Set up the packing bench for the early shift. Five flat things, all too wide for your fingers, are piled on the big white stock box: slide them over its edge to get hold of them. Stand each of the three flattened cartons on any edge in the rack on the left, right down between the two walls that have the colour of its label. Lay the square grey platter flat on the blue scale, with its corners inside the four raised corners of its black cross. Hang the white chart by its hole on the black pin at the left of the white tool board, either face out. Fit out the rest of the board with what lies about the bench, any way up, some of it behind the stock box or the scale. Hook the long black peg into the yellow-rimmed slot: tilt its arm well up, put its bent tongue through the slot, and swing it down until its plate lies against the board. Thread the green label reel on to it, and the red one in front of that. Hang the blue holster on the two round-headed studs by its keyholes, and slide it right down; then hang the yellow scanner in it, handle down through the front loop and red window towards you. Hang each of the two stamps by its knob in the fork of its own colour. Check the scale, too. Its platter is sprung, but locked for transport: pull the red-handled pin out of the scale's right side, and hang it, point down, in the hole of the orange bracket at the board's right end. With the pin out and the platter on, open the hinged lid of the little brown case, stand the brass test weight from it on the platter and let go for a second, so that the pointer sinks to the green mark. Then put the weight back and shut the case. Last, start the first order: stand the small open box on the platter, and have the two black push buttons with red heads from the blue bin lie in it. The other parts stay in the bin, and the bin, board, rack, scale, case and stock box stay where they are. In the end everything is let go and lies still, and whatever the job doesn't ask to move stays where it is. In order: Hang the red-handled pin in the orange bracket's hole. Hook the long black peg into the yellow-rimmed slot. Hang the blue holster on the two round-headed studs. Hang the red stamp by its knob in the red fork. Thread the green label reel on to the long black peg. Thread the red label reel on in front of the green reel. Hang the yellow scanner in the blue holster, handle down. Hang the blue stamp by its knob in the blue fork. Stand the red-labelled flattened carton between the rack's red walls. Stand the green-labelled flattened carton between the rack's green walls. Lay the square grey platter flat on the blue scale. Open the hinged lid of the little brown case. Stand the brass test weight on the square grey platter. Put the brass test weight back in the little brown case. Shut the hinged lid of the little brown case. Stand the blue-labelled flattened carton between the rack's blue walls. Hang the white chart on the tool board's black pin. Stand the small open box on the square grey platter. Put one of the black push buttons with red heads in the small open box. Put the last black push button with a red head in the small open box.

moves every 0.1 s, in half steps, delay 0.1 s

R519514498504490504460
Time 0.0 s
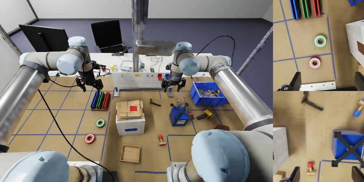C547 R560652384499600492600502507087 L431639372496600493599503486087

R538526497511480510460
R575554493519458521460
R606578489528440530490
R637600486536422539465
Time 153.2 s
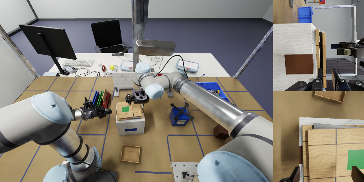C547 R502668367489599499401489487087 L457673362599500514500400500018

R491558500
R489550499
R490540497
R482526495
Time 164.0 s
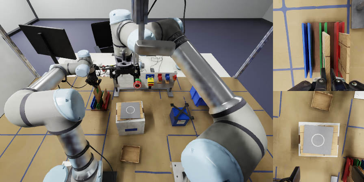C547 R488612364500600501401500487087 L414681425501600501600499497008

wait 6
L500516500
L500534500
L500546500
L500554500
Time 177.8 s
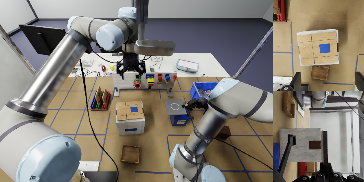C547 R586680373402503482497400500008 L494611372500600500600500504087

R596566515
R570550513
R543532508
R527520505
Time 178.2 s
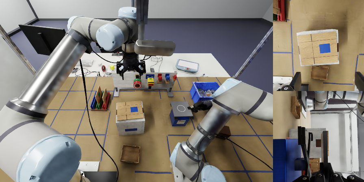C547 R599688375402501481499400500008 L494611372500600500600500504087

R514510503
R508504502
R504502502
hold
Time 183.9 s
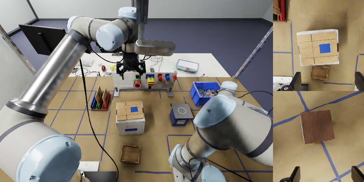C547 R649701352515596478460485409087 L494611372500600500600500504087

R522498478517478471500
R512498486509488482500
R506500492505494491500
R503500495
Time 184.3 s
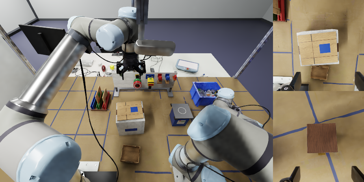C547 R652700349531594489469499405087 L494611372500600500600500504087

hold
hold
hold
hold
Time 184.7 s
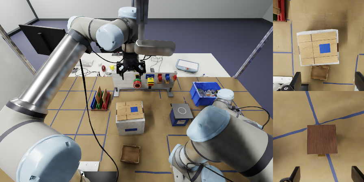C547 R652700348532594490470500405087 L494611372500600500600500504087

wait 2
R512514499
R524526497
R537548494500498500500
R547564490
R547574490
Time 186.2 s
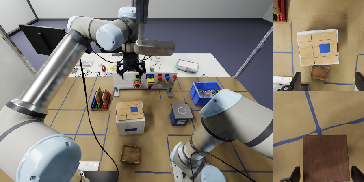C547 R662718346533594490471500404087 L494611372500600500600500504087

R502508501500500500460
R500504500500500500460
hold
R500502500500500500460
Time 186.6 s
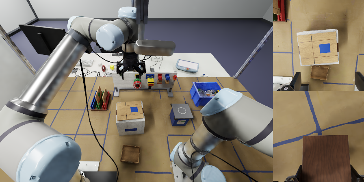C547 R663719346533594490471500404074 L494611372500600500600500504087

R500502500500500500460
R500502500500500500460
R498502499500500500460
hold
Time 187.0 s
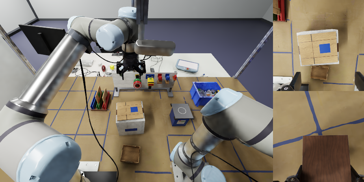C547 R663719346533594491471501404073 L494611372500600500600500504087

hold
hold
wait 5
R503488499504500518490
R508476497509500536490
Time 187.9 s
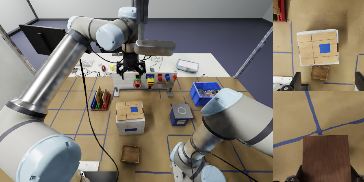C547 R663719346533594491471501404073 L494611372500600500600500504087

R513468496515500555490
R518462496520500566490
R523460494522500572490
R523462494525500575490
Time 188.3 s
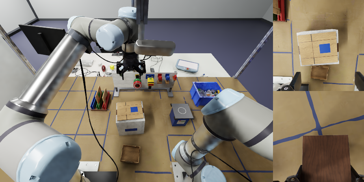C547 R664716346514599495471499404073 L494611372500600500600500504087

R526464493524500577490
R529466492526500578490
R531470491525502580490
R534472490525502580490
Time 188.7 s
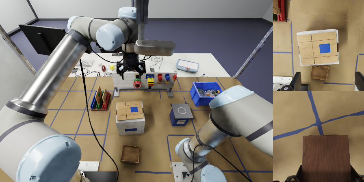C547 R667713345482598505472499404073 L494611372500600500600500504087

R536476491525502580490
R537480489525502580490
R539484490525502580490
R539488490525500580490
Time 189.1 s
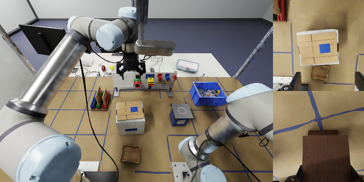C547 R671710344451586514471499404073 L494611372500600500600500504087

R539492490525500580490
R539496490525500580490
R539502490523502579490
R539506490524502577490
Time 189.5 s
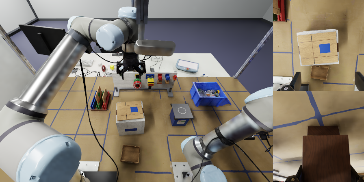C547 R675709342425563521472499404073 L494611372500600500600500504087

R534508490520502571490
R530510493519500564490
R523510494516500548490
R518508496512500538490
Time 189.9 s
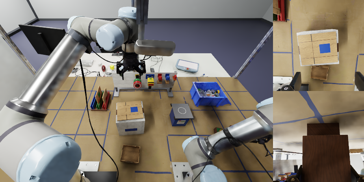C547 R679710341410536526472499404073 L494611372500600500600500504087

R513506497508500524490
R507504499504500513490
R504502500501500507490
hold
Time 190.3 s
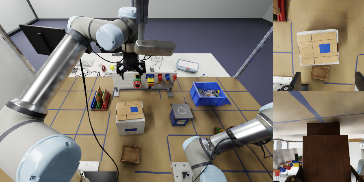C547 R681711341407524527472500404073 L494611372500600500600500504087

hold
hold
hold
hold
R502500501500500500514
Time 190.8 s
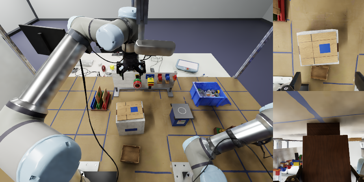C547 R681711341407523527472499404073 L494611372500600500600500504087

R502500501500500500514
R502500501500500500514
R502500501500500500514
R502500501500500500513
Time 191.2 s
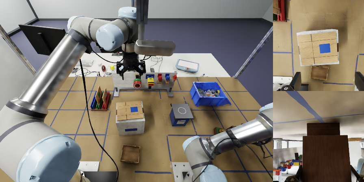C547 R681711341407523527472499404081 L494611372500600500600500504087

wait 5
R521494495
R542488488
R568476481498500495461
R588468473496500489461
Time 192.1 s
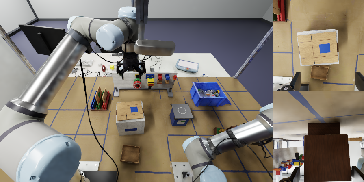C547 R683710340407523527472499404087 L494611372500600500600500504087

R558448482489500461461
R526430493480500434490
R473424509471500407473
R433424522465500388487
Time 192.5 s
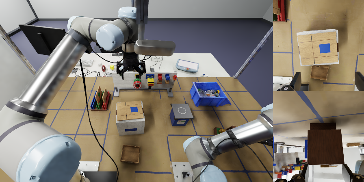C547 R691705338411536526472499404054 L494611372500600500600500504087

R397442531462500375500
R374458537460500370500
R367476536464500372500
R368488534466500377500
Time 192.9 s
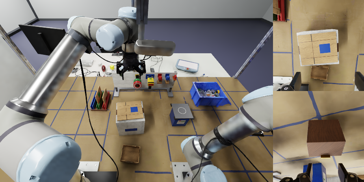C547 R680697342439578516472498404047 L494611372500600500600500504087

R384496529474502393500
R399498523478502406500
R423498515485502427500
R443498511489502447500
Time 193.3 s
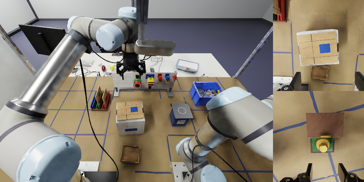C547 R666697345481598504472498404047 L494611372500600500600500504087

R463498506493500465500
R479498503497500480500
R488500501498500490500
R494500499
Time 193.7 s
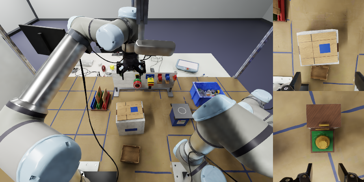C547 R661696347498600500471500404047 L494611372500600500600500504087

hold
hold
hold
hold
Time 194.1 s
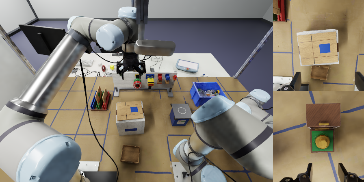C547 R660696346500600500471500404047 L494611372500600500600500504087

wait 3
R510516498
R521532495
R531556491500502500500
R539574489
R536586491
R529592492
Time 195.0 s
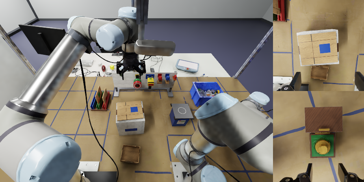C547 R663702346500600500471500404047 L494611372500600500600500504087

R519586494
R512576495
R506562496
R504552497
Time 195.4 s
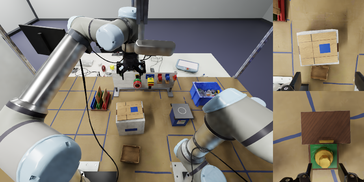C547 R666712345500600500470500405047 L494611372500600500600500504087

R503536499
R503524499
R500514500500502500460
R500508500500502500460
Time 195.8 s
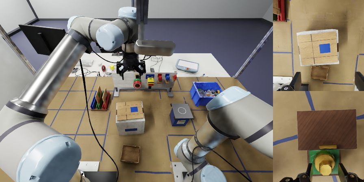C547 R666717345500600500470500405047 L494611372500600500600500504087

R500504500500502500460
hold
R500502500500500500464
R500500500500500500477
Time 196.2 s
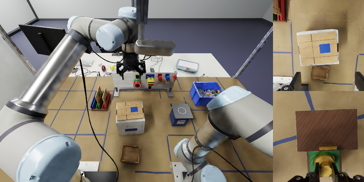C547 R666717345500600500469500405023 L494611372500600500600500504087

R500500500500500500477
R500500500500500500477
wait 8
R500482500
R500462500
R498452499
R502444501
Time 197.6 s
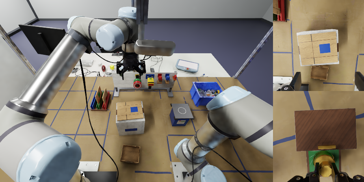C547 R666716345500600500469500405023 L494611372500600500600500504087

R502440501
R504436502
R490426506
R478416512499500502490
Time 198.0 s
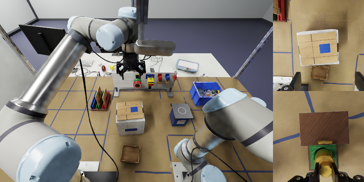C547 R666710345500600500469500405023 L494611372500600500600500504087

R438408529497500505490
R401404544495500506490
R367398558494498508490
R343394566491498509490
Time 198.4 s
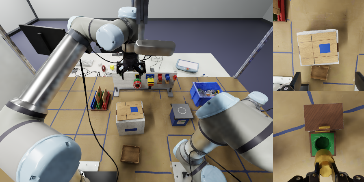C547 R660700347498600499469498405023 L494611372500600500600500504087

R330390571492498507490
R320390573492498507490
R314394576496498503490
R309398576
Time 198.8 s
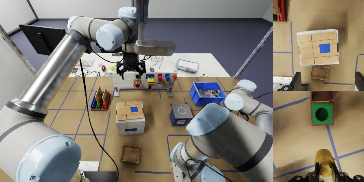C547 R640688356494600495470494405023 L494611372500600500600500504087

R304408578502500496490
R301418579505500494490
R304436578509500491490
R307450575510500489490
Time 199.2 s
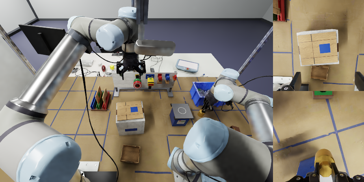C547 R617677365495600495470494405023 L494611372500600500600500504087

R333476564509500491490
R358498554509500491490
R401524537507500495490
R436542524506500496490
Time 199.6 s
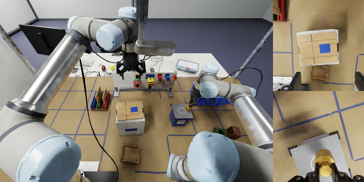C547 R596674374499600498469498405023 L494611372500600500600500504087

R463550511
R482552504
R490546502
R496540500
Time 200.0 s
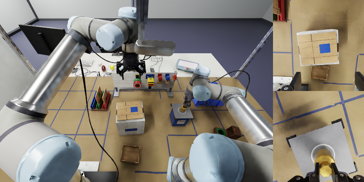C547 R591680376500600500469500405023 L494611372500600500600500504087

R497534501
R497530501
R500522500
R500514500
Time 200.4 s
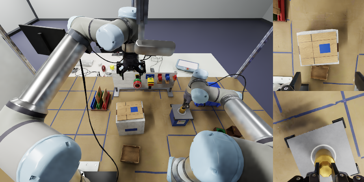C547 R590684376500600501469501405023 L494611372500600500600500504087

R500506500
hold
hold
hold
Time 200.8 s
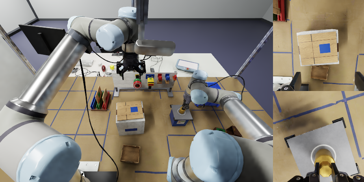C547 R590686376500600501469501405023 L494611372500600500600500504087

hold
R498498499500500500523
R498498499500500500523
R498498499500500500523
R500498500500500500523
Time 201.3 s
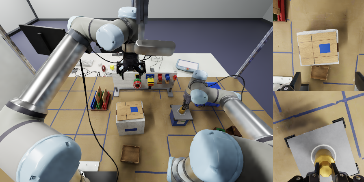C547 R590686376500600501469501405025 L494611372500600500600500504087

R500498500500500500518
hold
hold
hold
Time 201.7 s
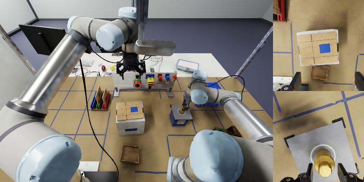C547 R590686376500600501469501405046 L494611372500600500600500504087

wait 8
R500502500500500500488
R500504500500500500488
R500504500500500500460
R498504499498500499460
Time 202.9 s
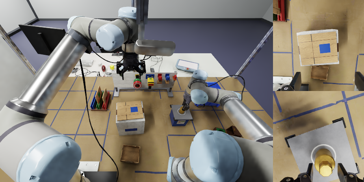C547 R590685376500600501469501405041 L494611372500600500600500504087

R498504499497500501463
R499504497497500501466
R498502499499500502477
R500500500500500500477
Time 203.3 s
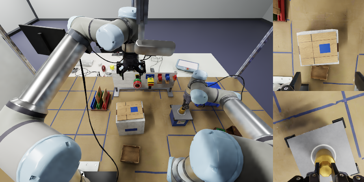C547 R590686376500600500469500405023 L494611372500600500600500504087

R500500500500500500477
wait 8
R500476500
R500452500
R507426499
R515408496
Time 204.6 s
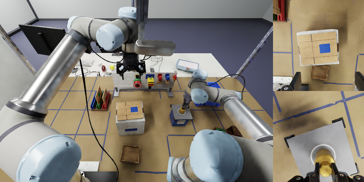C547 R590684376500600500469500405023 L494611372500600500600500504087

R550420489
R586438481
R633470468
R667496459
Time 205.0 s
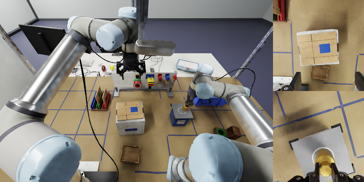C547 R595675375500600500469500405023 L494611372500600500600500504087

R691522446
R701542436
R703556426
R703566419
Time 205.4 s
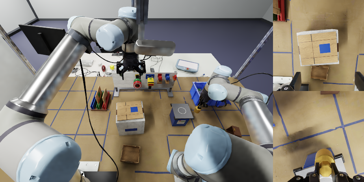C547 R617676369500600500469500405023 L494611372500600500600500504087

R698572410
R695578403
R686578399
R679578398
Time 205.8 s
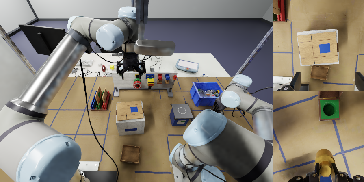C547 R642684359500600500469500405023 L494611372500600500600500504087

R652576409
R626574423
R589578444
R557584462
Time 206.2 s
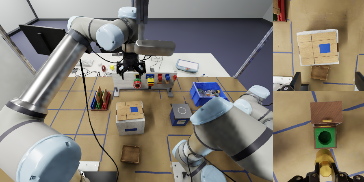C547 R659692349500600500469500405023 L494611372500600500600500504087

R534580477
R518576487
R508560493
R502546496
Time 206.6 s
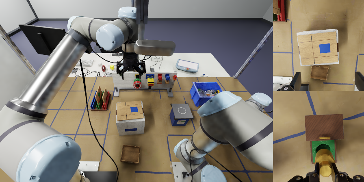C547 R666703345500600500469500405023 L494611372500600500600500504087

R501530498
R498518499
R498510499
R498506499
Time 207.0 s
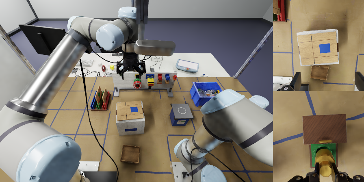C547 R667707345500600500469500405023 L494611372500600500600500504087

hold
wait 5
R500504500
R500510500502500501490
R498514499
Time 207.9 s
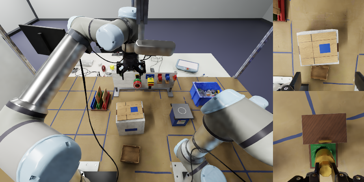C547 R666708345500600500469500405023 L494611372500600500600500504087

R498514499
R498516499
R499516502
R499518502
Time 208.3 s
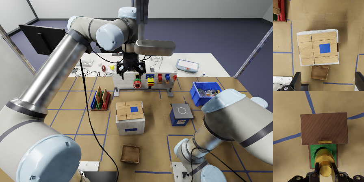C547 R666709345500600501469501405023 L494611372500600500600500504087

R500520500
R500516500
R500510500
R500506500
